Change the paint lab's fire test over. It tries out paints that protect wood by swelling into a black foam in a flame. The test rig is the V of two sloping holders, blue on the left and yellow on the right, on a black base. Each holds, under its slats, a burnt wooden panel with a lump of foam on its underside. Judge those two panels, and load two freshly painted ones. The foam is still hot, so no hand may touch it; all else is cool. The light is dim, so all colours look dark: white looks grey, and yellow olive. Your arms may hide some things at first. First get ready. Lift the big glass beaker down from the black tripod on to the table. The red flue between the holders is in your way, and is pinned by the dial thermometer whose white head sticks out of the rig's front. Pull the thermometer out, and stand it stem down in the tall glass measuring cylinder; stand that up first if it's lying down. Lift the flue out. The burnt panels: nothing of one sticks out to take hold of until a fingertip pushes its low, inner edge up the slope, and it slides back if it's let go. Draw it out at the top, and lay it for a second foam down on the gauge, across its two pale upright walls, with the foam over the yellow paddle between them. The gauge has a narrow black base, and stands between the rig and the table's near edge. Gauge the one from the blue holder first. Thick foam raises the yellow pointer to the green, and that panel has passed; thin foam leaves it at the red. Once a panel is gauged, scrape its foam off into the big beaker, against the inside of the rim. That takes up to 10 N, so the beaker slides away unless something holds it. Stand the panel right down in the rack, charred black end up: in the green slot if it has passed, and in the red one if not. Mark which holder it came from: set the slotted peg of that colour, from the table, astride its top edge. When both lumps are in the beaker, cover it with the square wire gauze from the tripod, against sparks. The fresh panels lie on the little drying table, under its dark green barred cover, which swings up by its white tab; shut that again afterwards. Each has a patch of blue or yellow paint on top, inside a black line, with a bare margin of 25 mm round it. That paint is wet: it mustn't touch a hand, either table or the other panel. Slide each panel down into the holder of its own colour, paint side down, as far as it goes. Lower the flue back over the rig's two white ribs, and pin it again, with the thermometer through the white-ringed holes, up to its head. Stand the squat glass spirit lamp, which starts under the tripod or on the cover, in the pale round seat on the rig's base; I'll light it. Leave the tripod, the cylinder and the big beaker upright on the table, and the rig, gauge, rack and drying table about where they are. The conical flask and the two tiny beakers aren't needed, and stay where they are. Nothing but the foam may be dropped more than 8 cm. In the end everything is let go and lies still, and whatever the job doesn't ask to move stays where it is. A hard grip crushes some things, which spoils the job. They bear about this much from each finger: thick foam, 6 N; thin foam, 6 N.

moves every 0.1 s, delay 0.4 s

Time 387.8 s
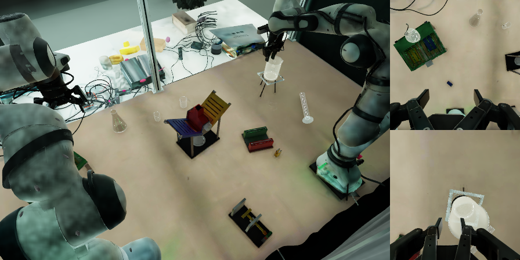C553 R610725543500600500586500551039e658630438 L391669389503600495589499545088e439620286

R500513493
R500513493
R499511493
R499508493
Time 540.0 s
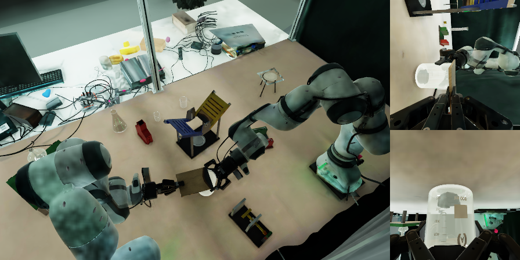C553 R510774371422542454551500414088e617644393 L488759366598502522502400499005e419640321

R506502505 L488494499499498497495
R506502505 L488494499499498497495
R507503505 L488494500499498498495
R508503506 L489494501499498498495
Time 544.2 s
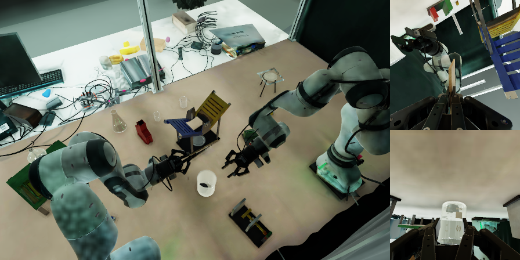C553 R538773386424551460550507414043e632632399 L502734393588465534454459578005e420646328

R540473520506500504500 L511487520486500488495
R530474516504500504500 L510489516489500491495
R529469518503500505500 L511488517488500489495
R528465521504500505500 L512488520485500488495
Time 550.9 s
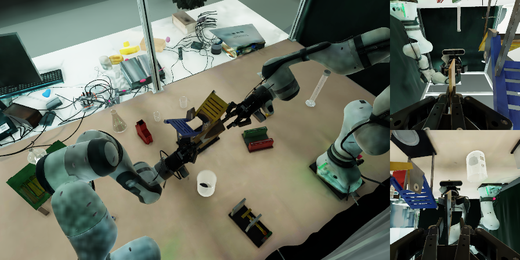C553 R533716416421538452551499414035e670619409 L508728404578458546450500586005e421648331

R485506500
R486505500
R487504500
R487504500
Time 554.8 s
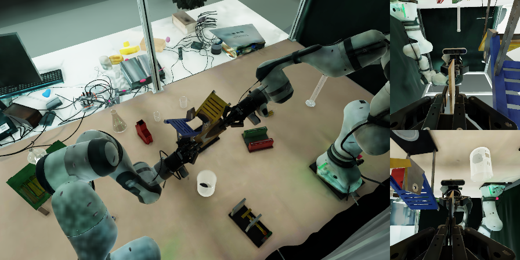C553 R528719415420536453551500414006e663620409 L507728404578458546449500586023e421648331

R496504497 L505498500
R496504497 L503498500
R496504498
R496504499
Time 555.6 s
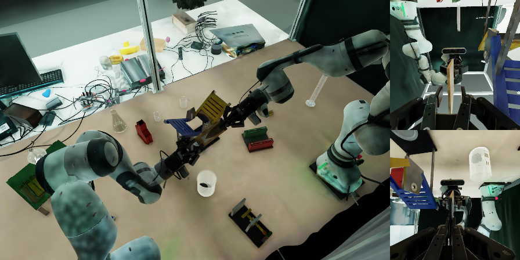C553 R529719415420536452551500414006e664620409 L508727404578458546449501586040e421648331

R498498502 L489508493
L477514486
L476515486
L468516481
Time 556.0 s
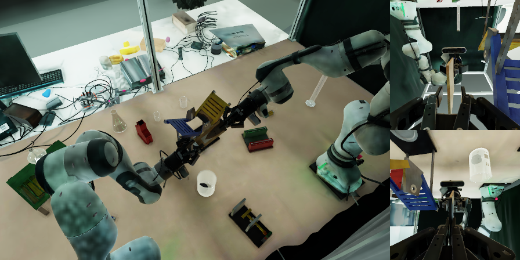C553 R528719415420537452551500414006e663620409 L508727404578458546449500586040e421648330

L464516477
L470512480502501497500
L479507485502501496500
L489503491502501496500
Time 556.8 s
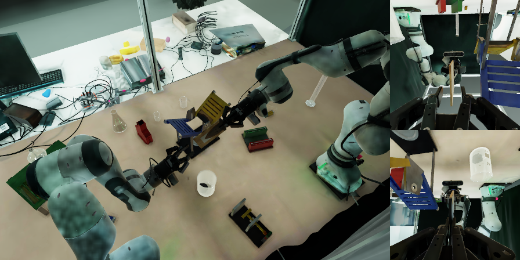C553 R528719415420537452551500414006e663620409 L496734398579461548448500586040e416648329

R547503514506503485494 L497502497502501497500
R546502512506503486494 L496502499
R549502513506503486494 L497502502
R551503514507504485494 L498501503
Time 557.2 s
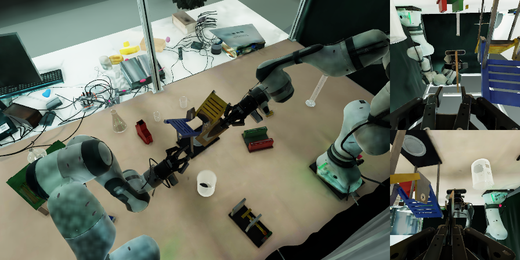C553 R531723420423547458547498412006e665620409 L496734397579460547449500586040e416649329

R547504512506503486494 L499500503
R548504513506504485494 L501499501
R550506515507504484494
R546506513506503486494 L501499499
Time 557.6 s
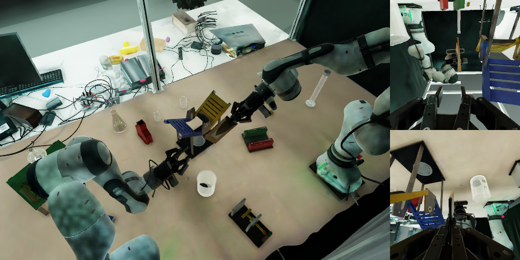C553 R541725426430562464543497410006e674619408 L495735396578458546449501586040e414651330

R548506514507504486494 L501499499
R550508516507504485494
R546507513507503486494
R548508513507503485494
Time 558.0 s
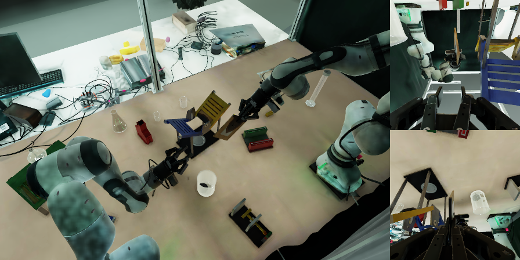C553 R552728431440574471539495408006e682619406 L495735397578458546449500586040e414652330

R551509513506503483494
R548508511505503484494
R549508513506504483494
R549508513506503484494
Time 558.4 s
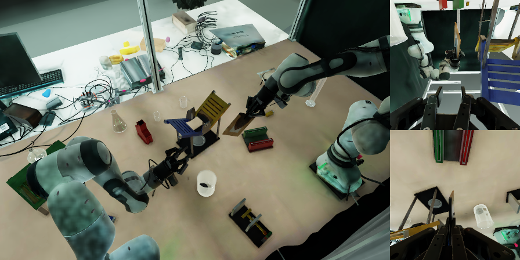C553 R563730437450584480533497406006e687619402 L495735397578458546449500586040e414652330

R547508512506503484494
R538506507504502488494
R534505506504502489494
R531505505504501490494
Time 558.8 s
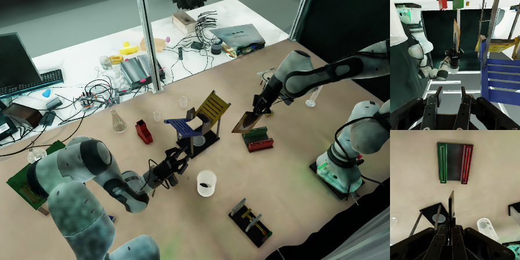C553 R573733443463592487529498404006e689619397 L495735397578458546449500586040e414652330

R531505505504501490494
R529505504503501491494
R527504503503500492494
R525503502503500493494
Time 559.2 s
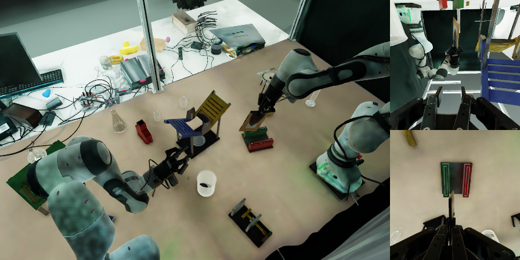C553 R581734446473596491525498403006e690620393 L495735397578458546450500586040e414652330

R524502502502500493494
R524502502502500493494
R524502502502500493494e505503483
R521501501502500495494e505503483
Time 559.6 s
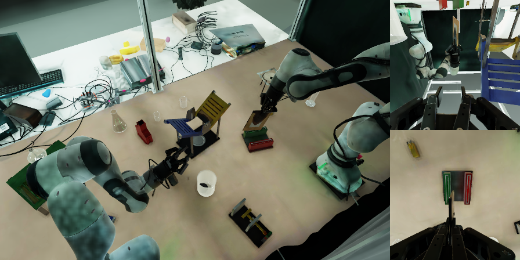C553 R585736448479598494523499403006e689620392 L495734397578458546450500586040e414651330

R518500500502499496494
R516499498502499497494
R515499497501499497494
R515500497501499497494
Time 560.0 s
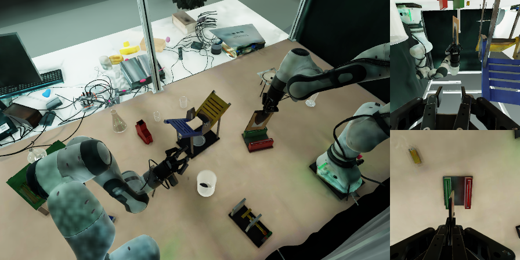C553 R587736450483598495522499403006e689620390 L495734396578458546450500586040e414651330

R515500497501499497494
R513500498
R510499499
R506499499
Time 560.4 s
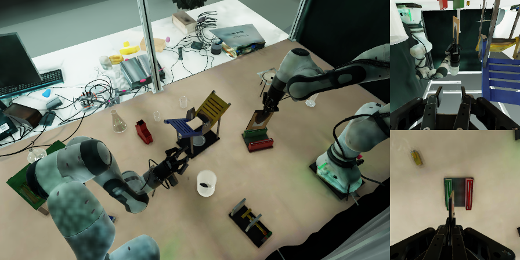C553 R588736450483599496522500402006e688620389 L495734396578458546450500586040e414651330

R502500500
hold
hold
R498501501
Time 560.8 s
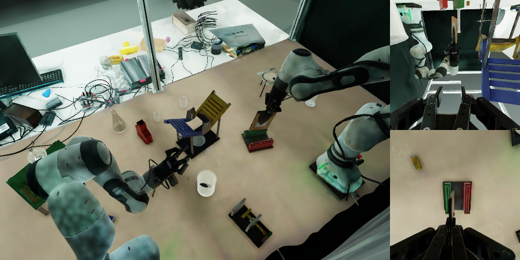C553 R592736449486599497523500403006e690621387 L495734396578458546450500586040e414651330

R498501501
R498501501
R498501501
R498501501
R498501501
R498501501
R496506507
R493511513
R490514520
R488516524
R489512520
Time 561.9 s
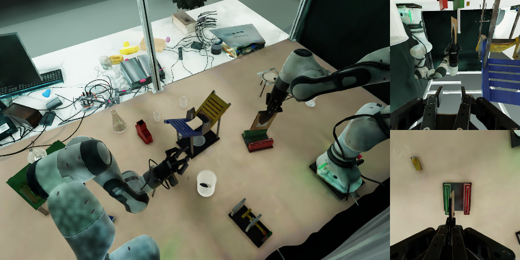C553 R592736449486599497523500403006e690621386 L495734396578458546450500586040e414651330

R491508515
R493503510
R494500507
R496498506
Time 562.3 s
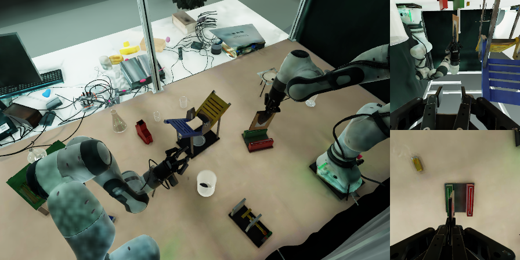C553 R591740452487599497522500402006e686620389 L495734396578458546450500586040e414651330

R496498506
R497501505
R498505503
R498509501
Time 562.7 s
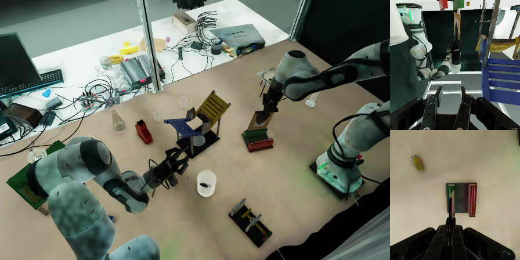C553 R590742454487599497522499402006e683619392 L495734396578458546450500586040e414651330

R499510499
R499511499
R500511498
R500511497
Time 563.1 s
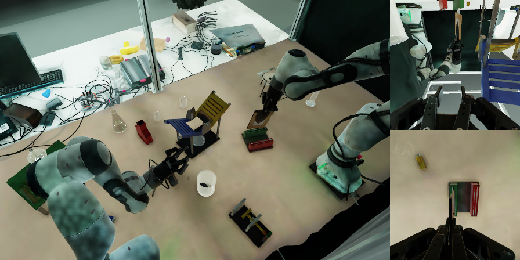C553 R590742456486599497523501403006e683619393 L495735396578458546450500586040e414651330

R500511497
R500509496
R501508495
R508508496
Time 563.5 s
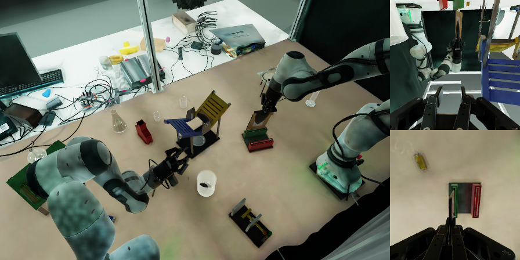C553 R589744456486599497523501403006e681619395 L495735396578458546450500586040e414651330

R514508498
R514508498
R513508497
R512508494
R511508493
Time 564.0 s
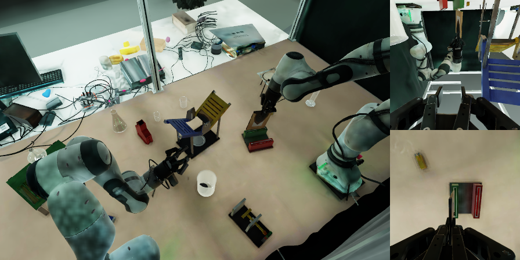C553 R589745457486599498523501403006e680619395 L495734396578458546450500586040e414651330

R509509492499500497494
R507510492500501495494
R505511492500501494494
R503512491500501492494
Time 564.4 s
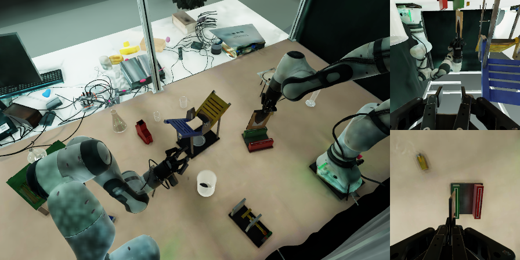C553 R590745458486599498523501403006e680619395 L495734396578458546450500586040e414651330

R501512492500501491494
R500513492500502490494
R500513493499502489494
R499514494499502489494
R499514494499502489494
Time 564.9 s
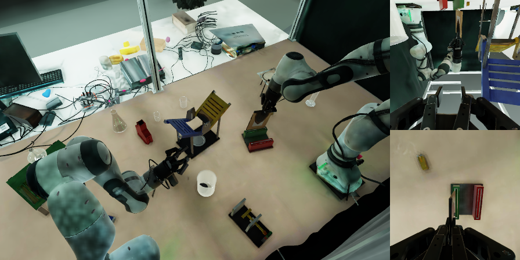C553 R589745457488599500524503403006e680619395 L495734396578458546450500586040e414651330

R499514494499502489494
R502513495498502491494
R504512495498503493494
R505514496497503494494
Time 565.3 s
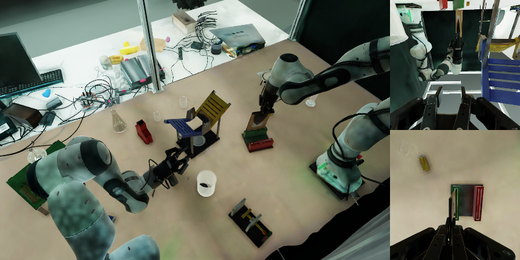C553 R588746456493600502524503403006e677619396 L495734396578458546450500586040e414651330

R506517495498502495494
R506519495498502495494
R507519495498502495494
R508519495498502495494
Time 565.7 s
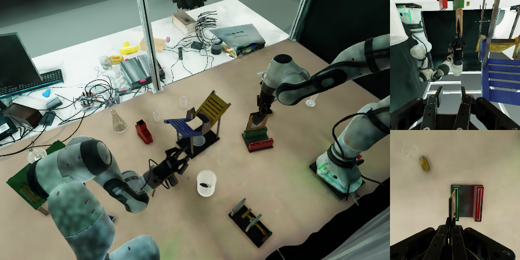C553 R586746456498600502524503403006e674618398 L495734396578458546450500586040e414651330

R508518495498502495494
R508518495498502495494
R508518495498502495494
R508518495498502495494
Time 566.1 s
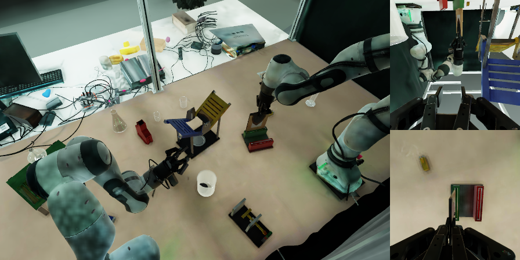C553 R586746456498600502524503403006e674618398 L495734396578458546450500586040e414651330

R508518495498502495494
R508518495498502495494
R508518495498502495494
R508518495498502495494
R508518495498502495494
R508518495498502495494
R508518495498502495494
R500500500500500500494
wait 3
R500493500
R500485500
R500478499
R499470498
R500473496
R501479495
R506484489498501502494
R509487484497501504494
R512488481496501506494
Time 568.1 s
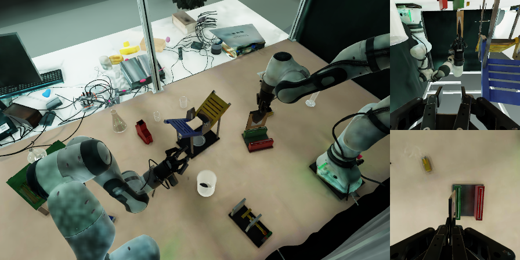C553 R585743458498600503524503403006e675618397 L495734396578458546450500586040e414651330

R513488479496501506494
R512488479496501506494
R510489479496501506494
R508490478496501506494
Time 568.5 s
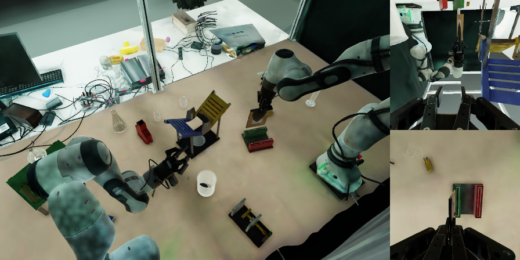C553 R586740457496600503524504403006e677619395 L495734396578458546450500586040e414651330

R507491479496501506494
R507491479496501506494
R505492482497501505494
R503492484498500504494
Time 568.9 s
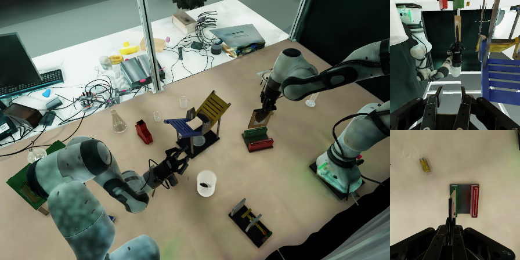C553 R589739455492600501523503403006e682619391 L495734396578458546450500586040e414651330

R501493486498500504494
R499494487498500503494
R498494488498500503494
R498495488498501503494
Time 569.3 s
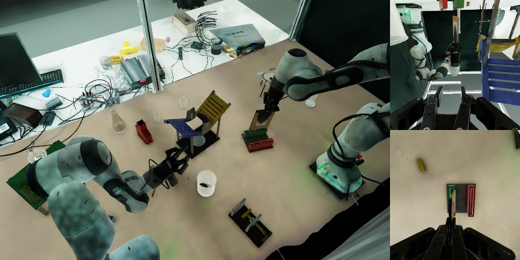C553 R591738452489599499523502403006e686620389 L495734396578458546450500586040e414651330

R499495490498501503494
R500496493
R501498497
hold
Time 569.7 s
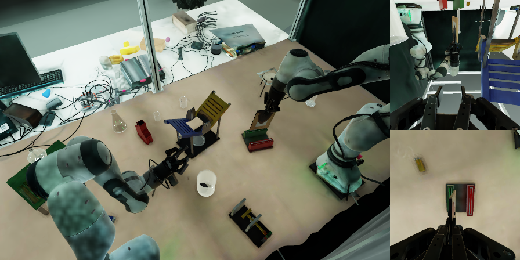C553 R591737451488599499523502403006e687620388 L495734396578458546450500586040e414651330

hold
hold
hold
hold
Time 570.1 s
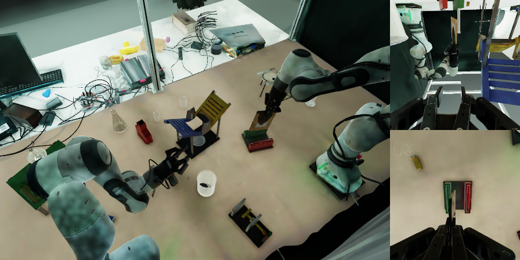C553 R591736449486599498522501402006e690621387 L495734396578458546450500586040e414651330

R498504505
R497507510499499500494
R496511515
R494513519
R491514522500499501494
R489514524
R489511520
